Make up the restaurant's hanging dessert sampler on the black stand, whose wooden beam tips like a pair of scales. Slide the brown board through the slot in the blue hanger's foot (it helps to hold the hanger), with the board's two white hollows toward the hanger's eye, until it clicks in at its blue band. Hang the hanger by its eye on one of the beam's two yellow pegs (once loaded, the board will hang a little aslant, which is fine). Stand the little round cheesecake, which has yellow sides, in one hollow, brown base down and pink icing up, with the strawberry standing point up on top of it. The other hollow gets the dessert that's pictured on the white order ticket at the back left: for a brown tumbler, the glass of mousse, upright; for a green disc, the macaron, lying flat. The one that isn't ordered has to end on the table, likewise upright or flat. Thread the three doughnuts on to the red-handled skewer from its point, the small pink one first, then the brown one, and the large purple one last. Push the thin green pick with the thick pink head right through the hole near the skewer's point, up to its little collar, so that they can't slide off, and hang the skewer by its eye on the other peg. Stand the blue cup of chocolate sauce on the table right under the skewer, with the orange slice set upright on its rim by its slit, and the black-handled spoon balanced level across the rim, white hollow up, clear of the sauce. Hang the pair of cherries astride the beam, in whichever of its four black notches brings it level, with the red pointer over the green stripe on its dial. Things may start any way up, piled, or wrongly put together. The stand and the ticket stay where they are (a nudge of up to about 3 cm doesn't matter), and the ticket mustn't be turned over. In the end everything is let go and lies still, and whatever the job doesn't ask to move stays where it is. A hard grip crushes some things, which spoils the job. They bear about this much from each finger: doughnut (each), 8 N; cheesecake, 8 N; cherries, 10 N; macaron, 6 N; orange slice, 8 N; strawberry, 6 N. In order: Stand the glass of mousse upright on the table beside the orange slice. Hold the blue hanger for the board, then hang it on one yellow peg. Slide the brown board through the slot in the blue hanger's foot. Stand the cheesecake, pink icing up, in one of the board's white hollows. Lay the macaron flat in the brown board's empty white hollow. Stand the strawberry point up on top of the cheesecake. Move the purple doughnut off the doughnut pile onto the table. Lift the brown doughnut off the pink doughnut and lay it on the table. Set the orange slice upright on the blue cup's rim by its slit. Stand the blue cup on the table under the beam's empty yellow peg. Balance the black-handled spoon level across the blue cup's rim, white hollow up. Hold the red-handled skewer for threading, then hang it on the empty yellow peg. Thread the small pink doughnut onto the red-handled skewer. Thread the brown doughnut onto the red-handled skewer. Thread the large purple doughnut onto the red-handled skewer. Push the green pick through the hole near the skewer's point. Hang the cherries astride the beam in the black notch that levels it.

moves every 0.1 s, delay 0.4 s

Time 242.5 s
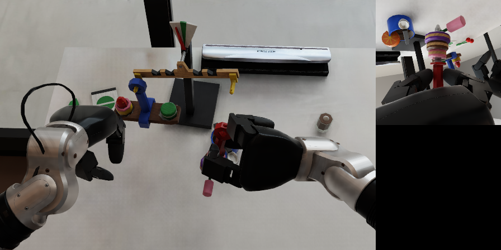C559 R500640330441550564421478443014e558616283 L458646323528590466527526593022e421623282

R505497505 L480505514516507518500
R504495506 L478505514516507519500
R504494506 L478504514517507519500
R504494506 L478504513517507519500
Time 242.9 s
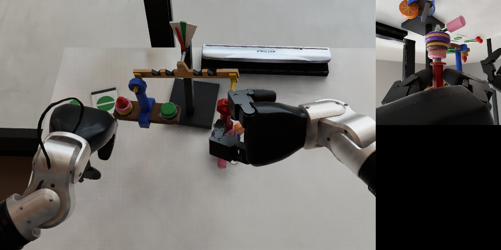C559 R503635336444549567423499436014e557611287 L453650326504598483532515593022e419622279

R503495505 L479504514517508519500
R502495504 L479503514516509519500
R501496503 L479503514515511518500
R501498501 L479504514513513517500
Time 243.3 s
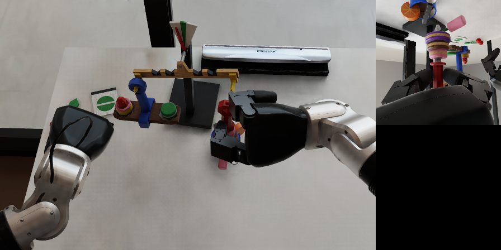C559 R503635336444549567423499436014e557611287 L448653329486599497539508592022e417622277

L479504514513514517500
Re500495502 L479504514512514517500
Re500495502 L479504513512514517500
R499502499 L479505513512515517500
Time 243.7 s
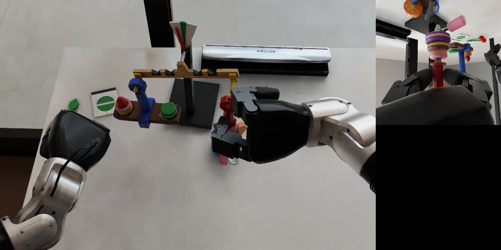C559 R504634338445548568422499437014e557611287 L442656332469594516550502587022e415622274

R499503498 L479504512511514516500
L480503511510511515500
L483502509508509513500
L487500506506505509500
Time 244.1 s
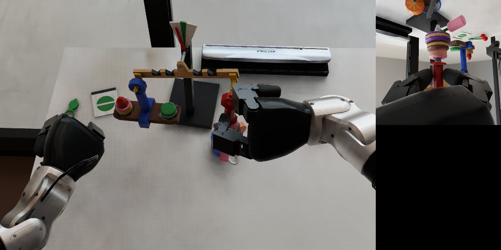C559 R504633338445547569422500438014e557609287 L437659336458584534565501576022e414621273

L490499505505505507500
L490499505505505507500
L488500505505505508500
L488501506505505509500
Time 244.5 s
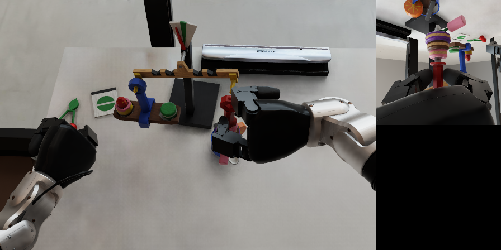C559 R504634337445548568422499438014e557609287 L432662339453575548574504567022e414621272

L488501506506506508500
L490499504505504506500
L492496503504501504500
L494496502502499503500
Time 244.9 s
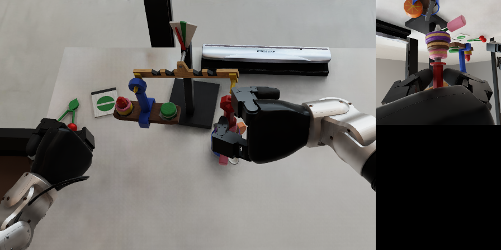C559 R504634337445547568422499438014e557609287 L430663340453570554579506562022e415622272

L494496502502499503500
L494496502502499503500
L494496502502499503500
L495496502
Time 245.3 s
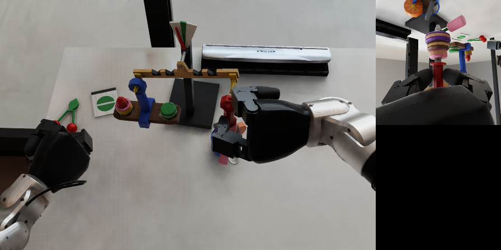C559 R504634338445547569422499438014e557609288 L429664341453567558581507558022e415622273

L496497501
L497497501
L498498501
hold
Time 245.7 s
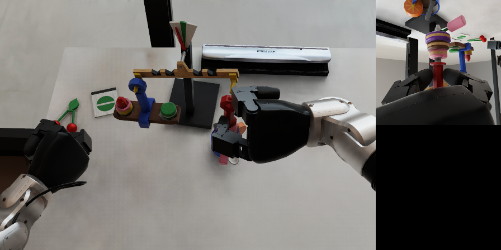C559 R504634338445547569422499438014e557609288 L429664341452566558581508558022e415622273

hold
hold
hold
R501500504499502500491
